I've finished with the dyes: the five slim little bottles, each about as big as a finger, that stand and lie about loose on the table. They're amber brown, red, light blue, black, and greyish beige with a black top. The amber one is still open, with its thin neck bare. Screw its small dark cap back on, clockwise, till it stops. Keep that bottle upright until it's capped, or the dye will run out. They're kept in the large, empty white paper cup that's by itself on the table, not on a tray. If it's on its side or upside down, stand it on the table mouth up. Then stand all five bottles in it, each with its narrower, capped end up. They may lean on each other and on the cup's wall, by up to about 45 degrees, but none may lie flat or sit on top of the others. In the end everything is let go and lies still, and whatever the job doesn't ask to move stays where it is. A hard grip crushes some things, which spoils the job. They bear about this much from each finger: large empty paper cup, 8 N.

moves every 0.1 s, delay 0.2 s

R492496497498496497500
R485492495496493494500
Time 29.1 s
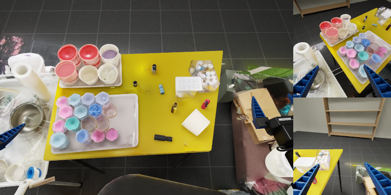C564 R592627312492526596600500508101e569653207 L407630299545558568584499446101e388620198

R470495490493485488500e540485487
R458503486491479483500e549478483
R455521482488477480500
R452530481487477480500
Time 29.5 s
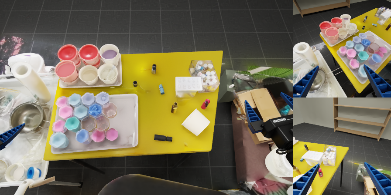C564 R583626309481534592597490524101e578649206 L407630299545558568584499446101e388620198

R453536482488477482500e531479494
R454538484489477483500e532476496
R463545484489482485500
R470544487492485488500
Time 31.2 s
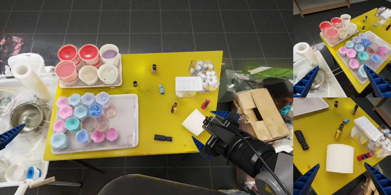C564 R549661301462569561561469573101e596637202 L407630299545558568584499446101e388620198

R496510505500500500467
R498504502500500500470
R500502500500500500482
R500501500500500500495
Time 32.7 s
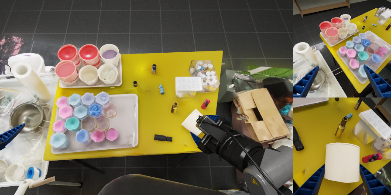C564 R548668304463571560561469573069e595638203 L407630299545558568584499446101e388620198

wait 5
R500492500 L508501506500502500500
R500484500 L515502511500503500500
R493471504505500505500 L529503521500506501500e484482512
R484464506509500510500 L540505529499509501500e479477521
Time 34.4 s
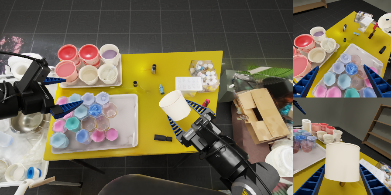C564 R525643310441520579574474562069e581647193 L449635321567558546563488423101e377610232

R501502500 L564504495488514481500
R501502500 L564503491487514479500
R501502500 L564503488487514478500
R501502500 L564502488487513479500
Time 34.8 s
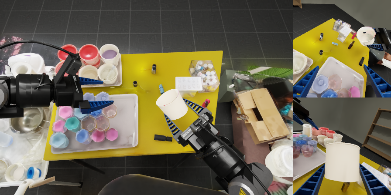C564 R523642310441516579575476562069e580647193 L475637319587544522540461417101e384618249

L560501489487513480500
L556501489488512481500
L542501492491509486500
L530501494494506490500
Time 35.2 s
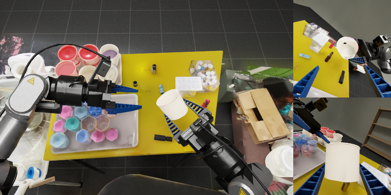C564 R524643310441517579575476562069e580647192 L500639314598518498510438422101e400632259

L514500498497503495500
L505500498
hold
hold
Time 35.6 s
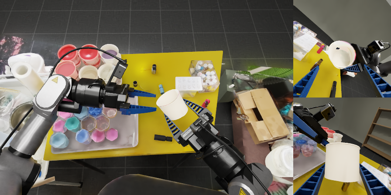C564 R524643310441517579575476562069e580647192 L510639312599506490497432427101e411638263

hold
L507499500499499500500
L514499499499498501500
L519499497498498502500
L521499497497498503500
L522500497498498503494
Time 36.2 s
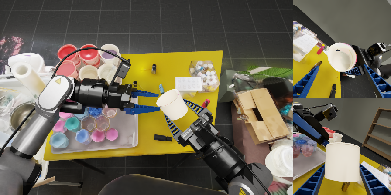C564 R524643310441517579575476562069e580647192 L513639312599507492499431428101e412638263

L522500497498498502494
L519499497498498502495
L517499497498498502500
L510499498499499501477
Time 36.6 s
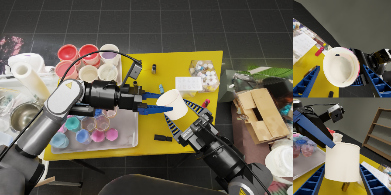C564 R524643310441517579575476562069e580647192 L521639311599511495505428431096e413639264

L504500498500500500477
L501500500500500500487
hold
hold
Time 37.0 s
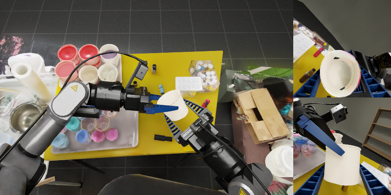C564 R524643310441517579575476562068e580647192 L525639311599512497507427432075e414639265

hold
R501500499501500500522 L501500500500500500507
R501500499501500500522
R506499492500500500513
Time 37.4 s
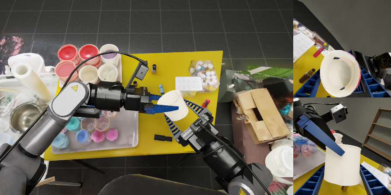C564 R524643310441517579575476561072e580647192 L525639310599512497506427432075e414639265

R511497485
R524494475499501499500
R533493469497501499500
R548495474490501497500 L497495500505502504500
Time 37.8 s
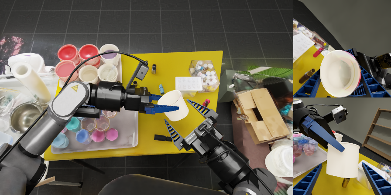C564 R527642306441516579575477562089e583643188 L525639310599512496506427432075e414638265

R558498481484502495500 L494490499510504508500
R564495486483503494500 L489493499517506514500
R564495486482503494500 L487501499522508519500
R562496488483503494500 L486510499523509521500
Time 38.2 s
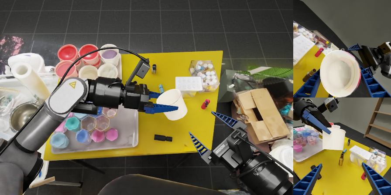C564 R546640296442532575576486564089e596629179 L523637310598521494509435425075e412634268

R557495489484503495500e520470506 L485517498524509521500
R543496492488502496500e513480507 L485525498524509521500
R530495496493501497500 L485529498523509521500
R514496499497500499500 L487537498520508518500
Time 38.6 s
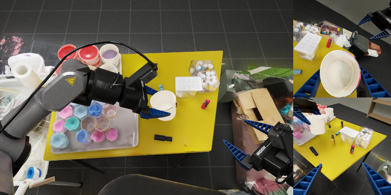C564 R569640289447553566578498563089e606615178 L518643310587550495514467406075e408624275

R504497501 L489543498517507515500
L492539497510505510500
L495530497504503505500
L498522499
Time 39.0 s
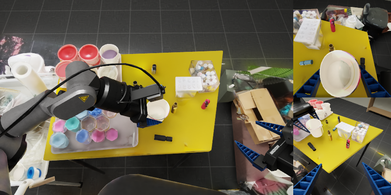C564 R575639289449557564578501562089e608612180 L513658310573569504508497400075e408621277

L499518499
L500510499500500500514
L499505499500500500513
L499502499500500500508
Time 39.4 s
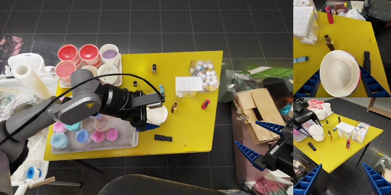C564 R575639288449557564578500562089e608612180 L512666310571571504506500400077e408624275

hold
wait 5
L495492500
L491484499
L484472500
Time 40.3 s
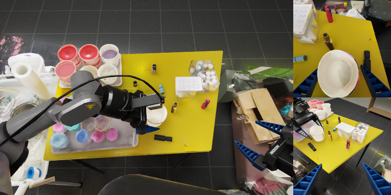C564 R574639289449557564578500563089e608612180 L512666310571571504506500400087e407624275

L479464500501501501500
L489467511507512507493
L501474520513522512493
L510482524515525513488
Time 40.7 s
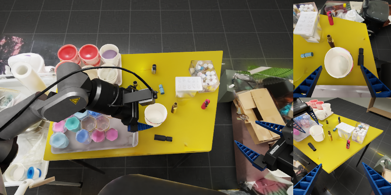C564 R574639289449557564578500563089e608612180 L505656310569572503502502400086e405618276

L511491523514526513491
L512497522514527514487e537465528
L512499522514526514491e537462523
L510501523515526514487
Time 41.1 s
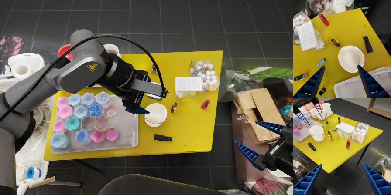C564 R574639289449557564578500563089e608612180 L508651319554584496463519409071e419608288

L510503522514526514491
L510506523514526514487
L511508523514526514491e540476506
L510517522514525514488e537481503
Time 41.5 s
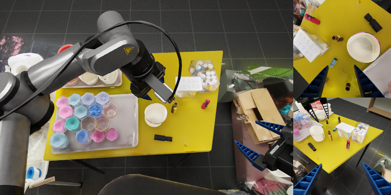C564 R574639289449557564578500563089e608612180 L512653328535594498427526436055e435597295

L508524523514524514492
L507525516510518511492
L506519511507512507500
L503510506504506504500e508495499
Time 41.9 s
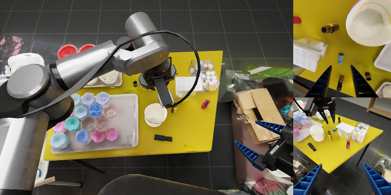C564 R574639289449557564578500563089e608612180 L516661337517598508406519472041e449592296

L501502501e502493500
L499498502
L499498502
hold
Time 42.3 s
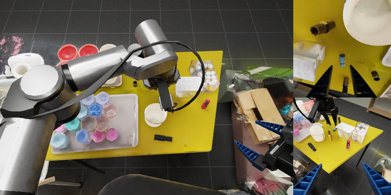C564 R574639289449557564578500563089e608612180 L517665339513598511403515480039e454592295

hold
hold
hold
hold
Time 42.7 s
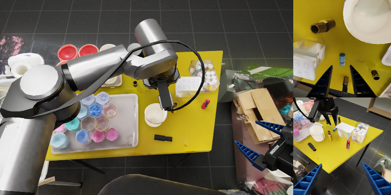C564 R574639289449557564578500563089e608612180 L517664339513598512403515480038e454592295

L500506500500501500500
L501512501
L502519501500501500494
L502522501500501500494
L502519500500501500490e503503499
L501516500500500500493e503501499
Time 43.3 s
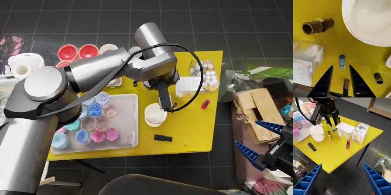C564 R574639289449557564578500563089e608612180 L517669340513598512403516482035e454593295

L501508501500500500487
L501504500500500500487
L502502499500500500487
L501501498500500500490
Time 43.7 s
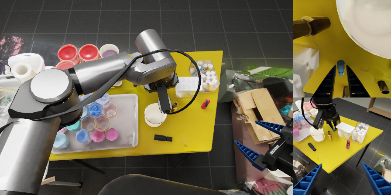C564 R574639289449557564578500563089e608612180 L517674341513598512403515482020e456595295

L501501499500500500492
L500501500500500500494
L500501500500500500495
L501501499500501500495
